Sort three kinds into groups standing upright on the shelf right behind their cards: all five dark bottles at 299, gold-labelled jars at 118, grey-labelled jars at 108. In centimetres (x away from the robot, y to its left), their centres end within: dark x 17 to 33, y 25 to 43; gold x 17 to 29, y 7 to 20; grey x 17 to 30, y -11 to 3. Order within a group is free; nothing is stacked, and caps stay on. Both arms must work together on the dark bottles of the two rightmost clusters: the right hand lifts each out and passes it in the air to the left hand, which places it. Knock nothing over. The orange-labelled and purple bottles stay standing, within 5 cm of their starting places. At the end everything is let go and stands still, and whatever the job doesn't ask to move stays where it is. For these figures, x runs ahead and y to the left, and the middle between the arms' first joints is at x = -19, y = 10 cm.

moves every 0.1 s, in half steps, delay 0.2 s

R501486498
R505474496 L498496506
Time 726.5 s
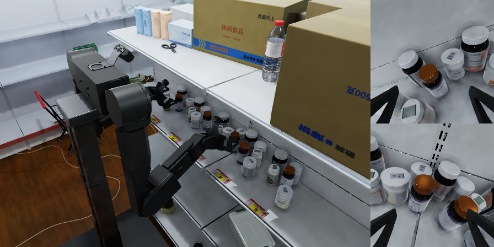C534 R548692501576538553564471429099e467698416 L480688595575535556546533418099e373697547

R521462485499502502500 L498496506
R542452476499506502500 L499496504
R558454468502510504495
R558460468506512509495
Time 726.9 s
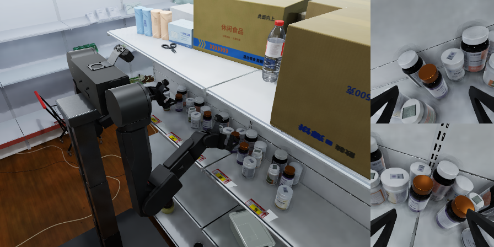C534 R549689500575541552565473429099e469697416 L480688595575535556546533418099e373697547

R560470465506514512474
R563472465508516513477
R566486461507516515482 L492498514494506501500
R566490461505514514500 L484498525490512503500
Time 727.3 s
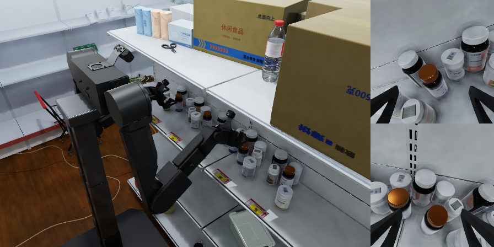C534 R559682494575545549561481423076e477696417 L480688595575535556546533418099e373696548

R565500459503514512500 L466490560491512506500
R566502457503514512500 L462488572484516505500
R564508457502514514500 L460492582484514508491
R566508457502514511500 L456498584483514510491
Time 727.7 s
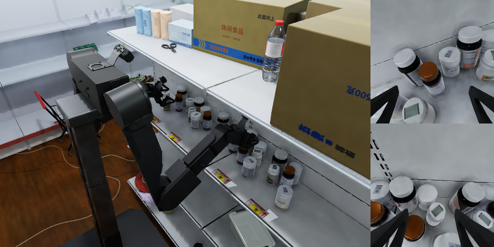C534 R570680487575549545556490417065e484694419 L477687598581541542535523409099e368693555

R565508459503512512500 L458504581482514511473
R561512461502512514500 L460510582488510513478
R543508472501510508500 L473508560493504510489
R534510480501506508500 L478514546490502507500
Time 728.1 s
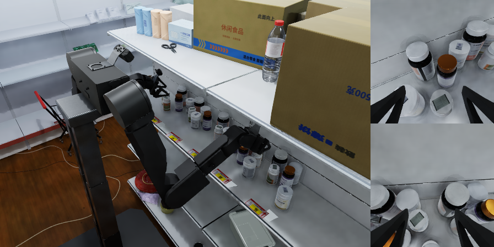C534 R581681480574554540550497413065e490691419 L471687610583550524521512403073e361683569

R532514484500504507500 L482514534488506506500
R538512478498506506500 L478514543491504508500
R533510482499506504500 L482512539491502508500
R520508490 L488510526494500505500
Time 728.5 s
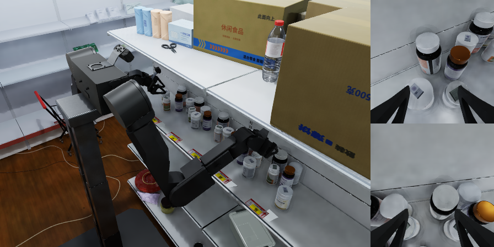C534 R588682477573557538546500411065e494690420 L467689616582555515515505401067e359677575

R516508492 L491508518498500503500
R516508492498500503500 L493510512498502503500
R519508491 L495510514496504505500
R520506493 L495512514496502505500
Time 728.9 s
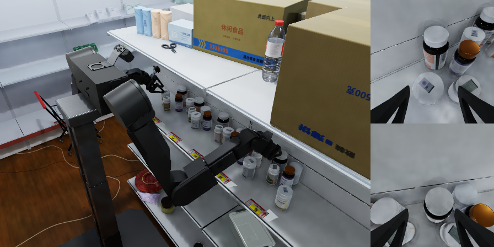C534 R591684475573558536545500411065e495689420 L465691620581557512514502401067e359675578

R518508496 L494512515496502505500
R516508495 L494512511
R511506496 L496506512
R507502498 L497500508
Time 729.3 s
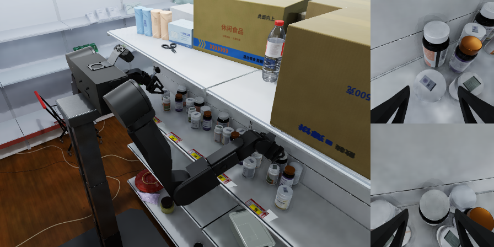C534 R594685474572559536545500411065e497688420 L464693621580559508511499401067e359674579

R504500498 L498500506
L498498506
L498500506
hold
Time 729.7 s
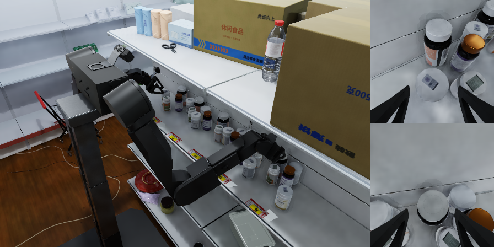C534 R594686474572559536545500410065e497687419 L464693622580560508511499401067e359673580

hold
hold
hold
hold
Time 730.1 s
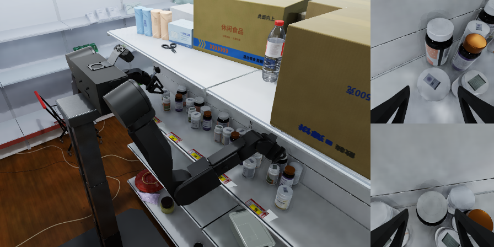C534 R595685474572559536545500410065e498687420 L464693622580560509511499401067e359673581

R511510506500500503500 L512510501
R522518511 L523522502
R523526512 L527534500
R518532513 L526540495
R508534509 L520540490
R504528505 L513532492
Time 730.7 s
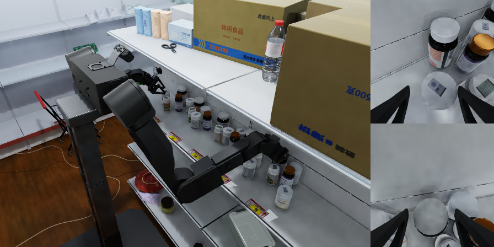C534 R599688475572559536544501410065e500686421 L467696624579560510511501401067e362673582

R499516504 L508518493
R498510503 L509510492
R496506505 L508506489
R496506505 L507506490
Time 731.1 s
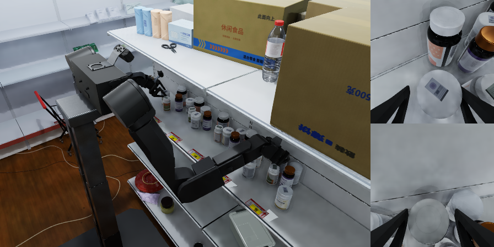C534 R600691475572560536544501410065e501686421 L468700624579560509511500401067e363674581

R496506505 L507506490498500499460
R496506505 L507506490498500499460
R498504503 L506504492498502499460
L504504495498502499460
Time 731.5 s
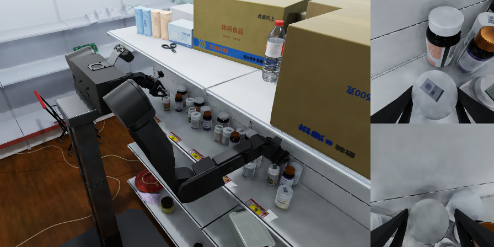C534 R600691475572560536544501410065e501686421 L468700624579560509511500401053e364675581

L502504497500500500460
L500504500499500502460
R497502500500500500460 L500504497
R497502500500500500460
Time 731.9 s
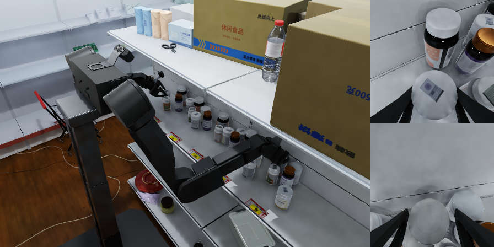C534 R600691476572560536544500410065e501686421 L469700623580559508511500401053e364675581

R499502502500500500460
R499500502500500500460
R499500502500500500460
R499500502500500500460
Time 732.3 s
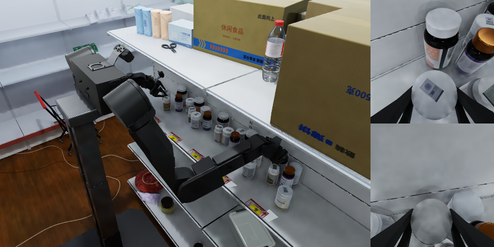C534 R600691476572560536544500410049e501686421 L469700623580560508511500401053e364675581

L500490500
L500478500
R498482503 L491462498
R496466505 L482450497
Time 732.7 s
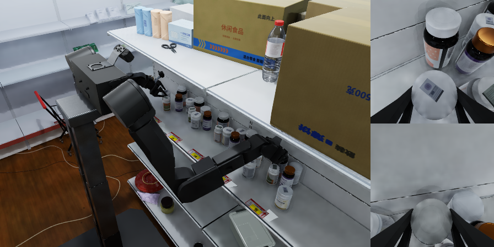C534 R600691476572560536544500410049e501686421 L469700623579561508511499401053e364675581

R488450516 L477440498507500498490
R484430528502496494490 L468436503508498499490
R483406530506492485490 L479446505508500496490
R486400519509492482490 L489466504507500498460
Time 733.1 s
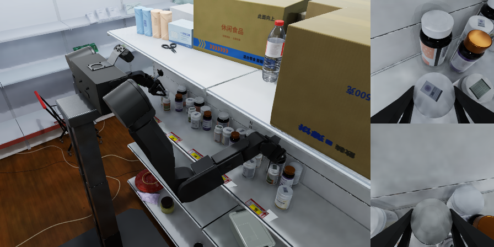C534 R597690477569564534544500410049e501686422 L467697621578562506511496401051e362674581

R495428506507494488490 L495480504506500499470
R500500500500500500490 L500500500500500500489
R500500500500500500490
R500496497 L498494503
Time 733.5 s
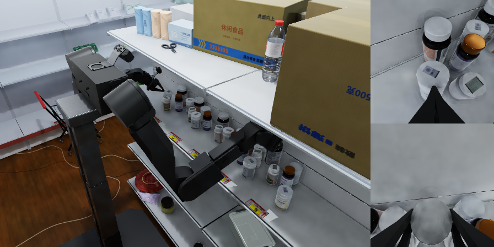C534 R594680481571559539549500413049e501686423 L465694621578562507511497401000e360673581

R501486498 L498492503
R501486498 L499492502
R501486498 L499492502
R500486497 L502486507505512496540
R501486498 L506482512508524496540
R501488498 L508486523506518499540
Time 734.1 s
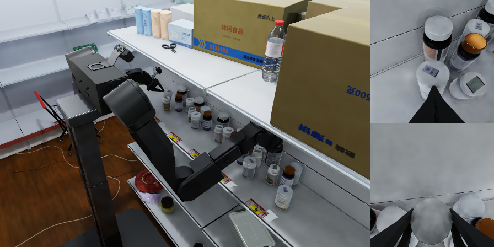C534 R594681481570560538548500412049e501686423 L465694621579562506509497400004e361673581

R501494498 L509486529506512499537
R500496500 L511492513502514497524
L503494512501506498512
L497492518
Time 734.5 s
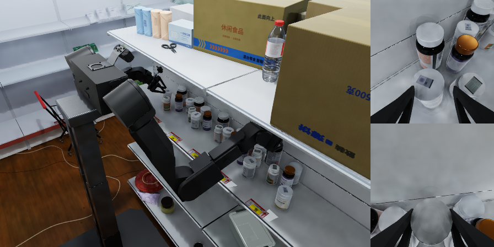C534 R594680481571559539549500413049e501686423 L468693621580560496495499400059e363670586

L496488512
L496488509
L497486508
L497486508
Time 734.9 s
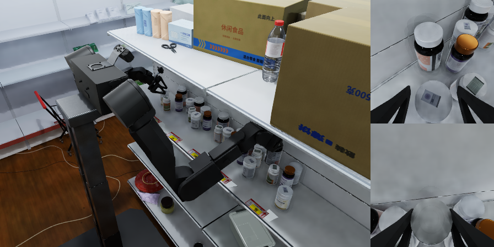C534 R594680481571559539549500413049e501686423 L468694622580560494493499400065e365669587

L498488506
L499490504
L500494503
L502496501
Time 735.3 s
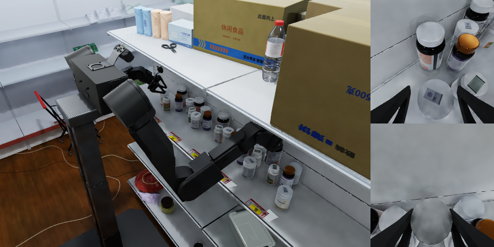C534 R594680481571559539549500413049e501686423 L468693622580560495493500400065e364668587

hold
hold
hold
hold
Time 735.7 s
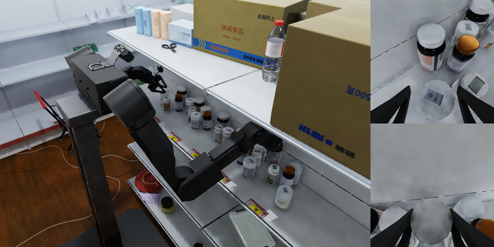C534 R594680481571559539549500413049e501686423 L468693623580560495493500400065e364668587

L500512497499492502500
L496526495499482502500
L499536482499486502500
L503548472496492499500
L507540480
L497546483495498504500
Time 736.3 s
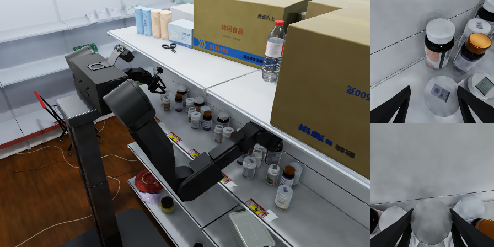C534 R594680481571559539549500413049e501686423 L467695624580559503503501400065e363670585

L495544486495498506500
L493544485495500506500
L493544485494500508500
L491544486492498507500
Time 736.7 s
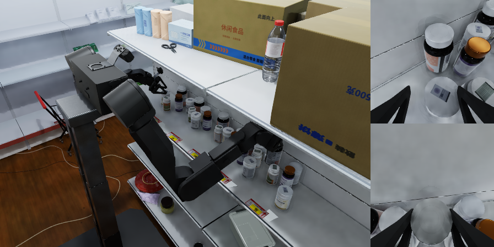C534 R594680481571559539549500413049e501686423 L469694624582557505504502400065e363672583

L491544486492498507460
L492544484492498507460
L492544484493500510460
L495544484494500508468
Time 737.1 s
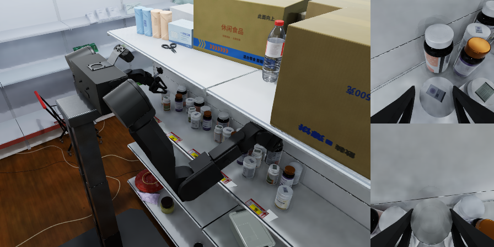C534 R594680481571559539549500413049e501686423 L469695624582556505505503400042e363672583

L492542487492498507484
L492542487494500508500
L491540488494500508500
L491540488494498508500
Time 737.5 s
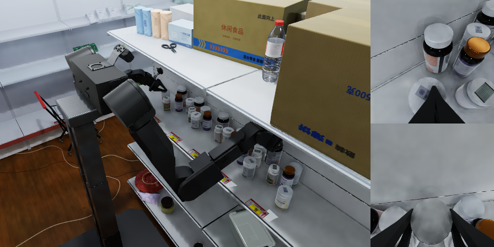C534 R594680481571559539549500413049e501686423 L469695624582556505505502400000e363673583

L491540488494498508500
L491528488494500508500
L491514488494500508500
L482500487494500508500
L476484489498500506500
L469474487499500504500
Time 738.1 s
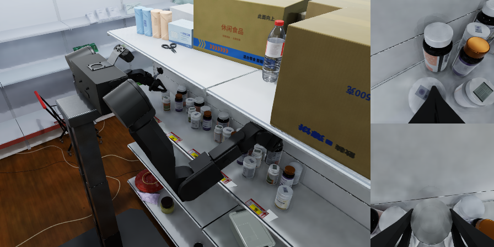C534 R594680481571559539549500413049e501686423 L468695623581558504505500400000e363672583

L466464490
L479468495
L494474498
L503486500
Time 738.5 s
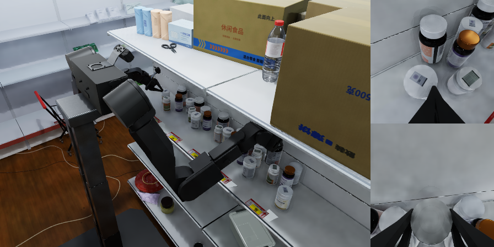C534 R594680481571559539549500413049e501686423 L463693620578562503506498400000e359671582

L500488500
L500490500
L499492502
hold
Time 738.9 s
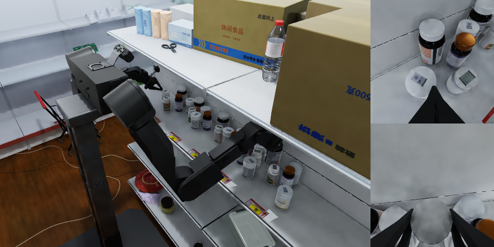C534 R594680481571559539549500413049e501686423 L463691620579561503505499400000e358671582

hold
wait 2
L504500511500496500540
L507500520500494500540
L511500523500494500540
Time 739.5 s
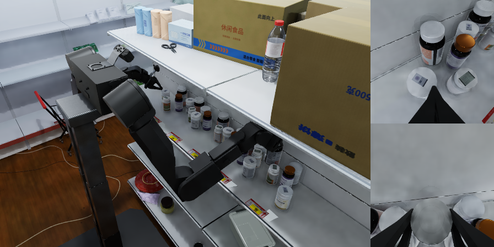C534 R594680481571559539549500413049e501686423 L463690620579561504505499400004e358670582

L513506519498496499540
L512516514500496500538
L511522513500496500524
L514520505497498498508
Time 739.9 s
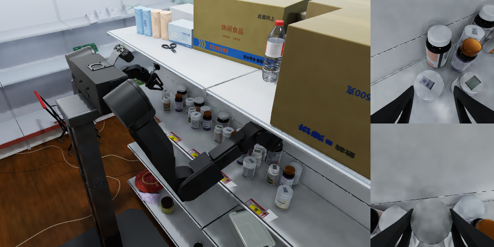C534 R594680481571559539549500413049e501686423 L463689624579561507508500400063e359670583

L518522503
L516520499
L512516497
L510512497
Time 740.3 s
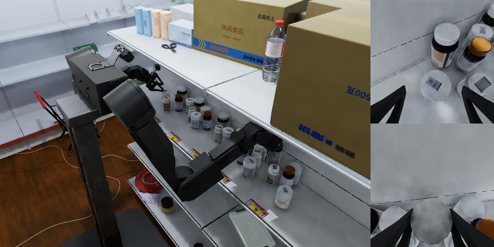C534 R594680481571559539549500413049e501686423 L464691626579560509511500401079e360671583

L511512496
L510512497
L511510496
L508508496
L504504498
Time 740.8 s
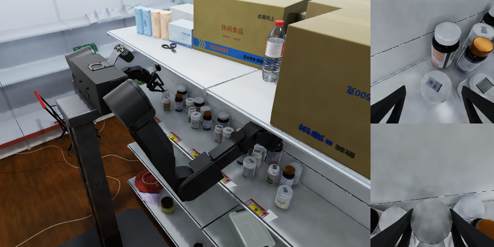C534 R594680481571559539549500413049e501686423 L465692626580560508511500401079e361671583

hold
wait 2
L513516499
L523530502
L526540499
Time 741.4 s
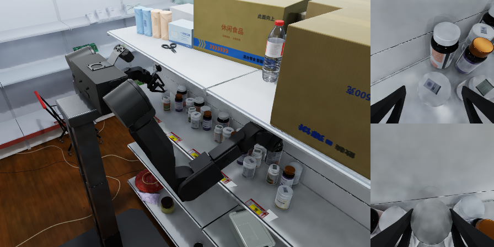C534 R594680481571559539549500413049e501686423 L466693626580560508511500401079e362672583

L519544501
L509536502
L504528501
L502514501
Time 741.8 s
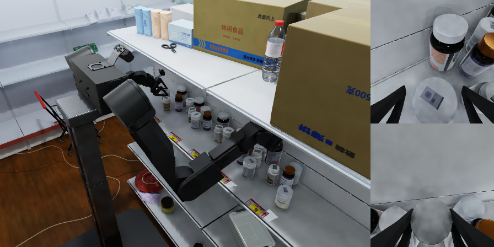C534 R594680481571559539549500413049e501686423 L470700626580560508510500401079e366674583

L499506502
hold
hold
L500498500500498500460
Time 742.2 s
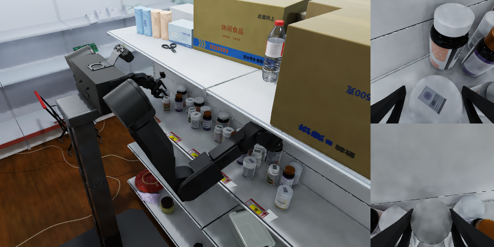C534 R594680481571559539549500413049e501686423 L470703626579560508511499401079e367675582

L500498500500498500460
L501496498501500498460
L500498500500500500460
L497500500500500500460
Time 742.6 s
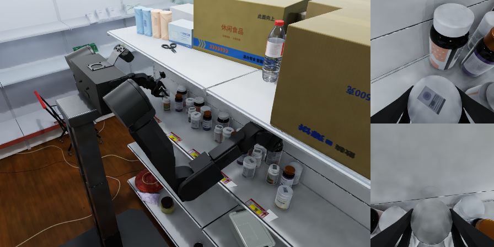C534 R594680481571559539549500413049e501686423 L471703626580560508511499401053e367675582

L500498500500500500460
L500486500
L500474500
L494462495
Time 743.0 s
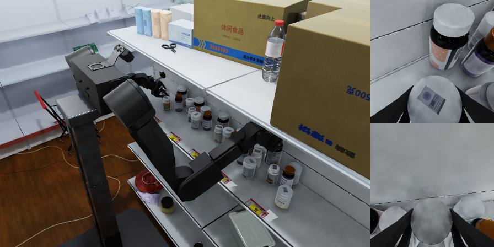C534 R594680481571559539549500413049e501686423 L471703626579561508511499401053e367675582

L486450492
L479446492
L469454492505500504490
L477468498
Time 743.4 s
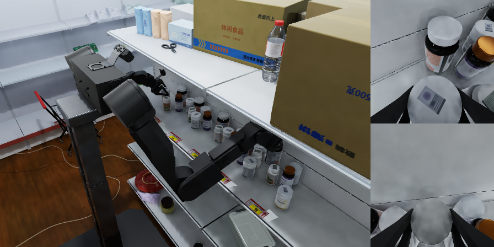C534 R594680481571559539549500413049e501686423 L470697624579560506510497401053e366675582

L490476500
L494488505
L492490507
L492490507
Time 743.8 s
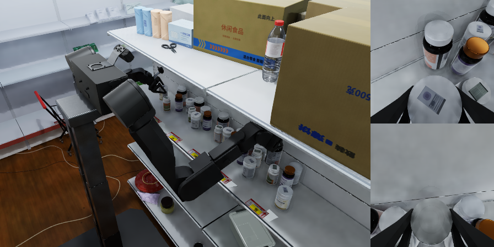C534 R594680481571559539549500413049e501686423 L468694622578562507510499401053e363674582

L494492505
L496496502
hold
hold
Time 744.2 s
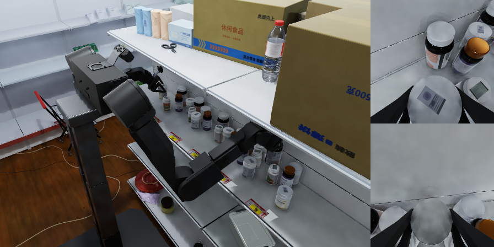C534 R594680481571559539549500413049e501686423 L467693623578562508510500401053e363673582

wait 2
L486496489
L471492476500500503490
L458492459501502506490
L458486449501504506490
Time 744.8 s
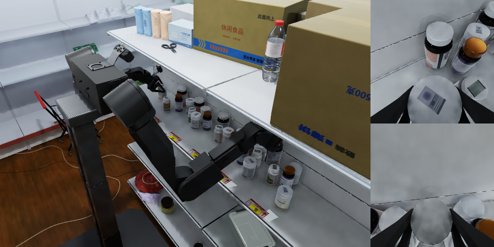C534 R594680481571559539549500413049e501686423 L465692622578562508511499401053e360673581

L468484439
L476484435502502504490
L493486428
L505486422
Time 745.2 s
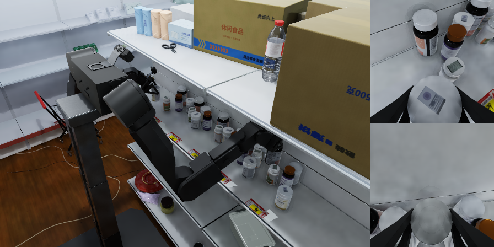C534 R594680481571559539549500413049e501686423 L457691613575566508511499401053e352672576

L521490421
L529496420
L539500424499502494490
L545502422498504493490
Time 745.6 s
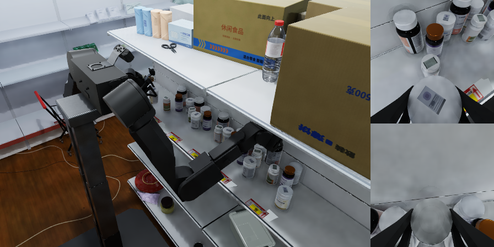C534 R594680481571559539549500413049e501686423 L456688601574566509511501401053e350675571

L547506423496504495490
L549504427
L552500429498504493490
L555498429499504492490
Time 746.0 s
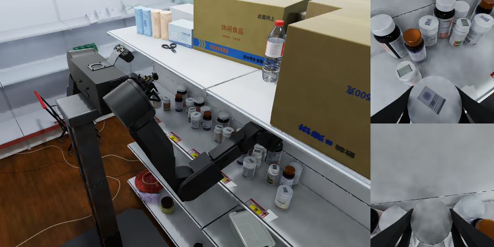C534 R594680481571559539549500413049e501686423 L463689589575566509512500401053e354682565

L552502429499502494490
L553502428496504495490
L555500429498504493490
L553502435499502494490
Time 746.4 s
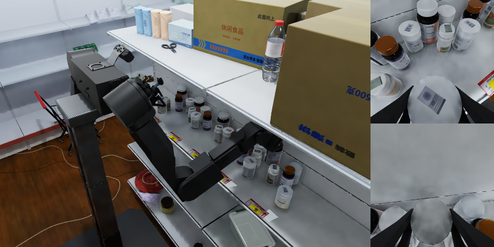C534 R594680481571559539549500413049e501686423 L471691578576564509512501401053e362689559

L554504430496504495490
L555504432498504493490
L555506432498504493490
L554512433496502495490
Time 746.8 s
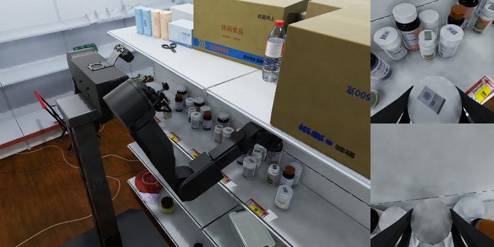C534 R594680481571559539549500413049e501686423 L479692567577563510512501401053e370694553

L538508456
L533518462
L531524468
L532528459
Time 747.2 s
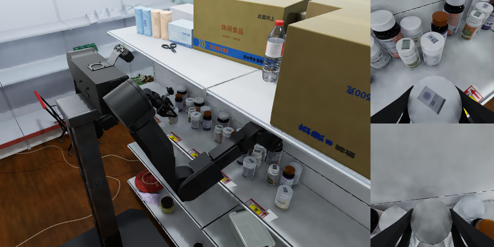C534 R594680481571559539549500413049e501686423 L486693558579561509511501401053e377698546

L526528465
L521526475
L515528479
L515524476
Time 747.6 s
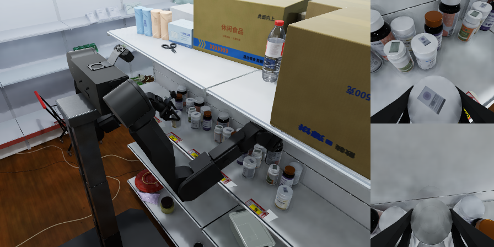C534 R594680481571559539549500413049e501686423 L490696554580560509511501401053e379699543

L511522478
L513520479
L513520479
L514522478
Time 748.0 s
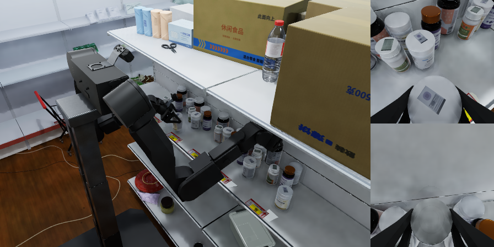C534 R594680481571559539549500413049e501686423 L491699553580560509511501401053e380700542

L511518478
L510514483
L508510486
L508508486
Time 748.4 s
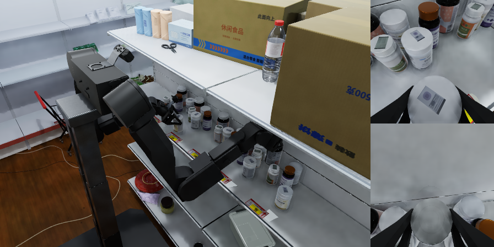C534 R594680481571559539549500413049e501686423 L492701552579560509511501401053e380700541

L508506486
L509506484
L507506488
L504504495
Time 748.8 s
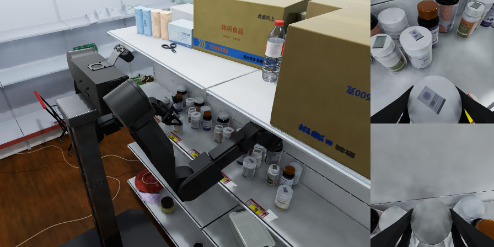C534 R594680481571559539549500413049e501686423 L492701551579560509511500401053e380700540

hold
hold
hold
hold
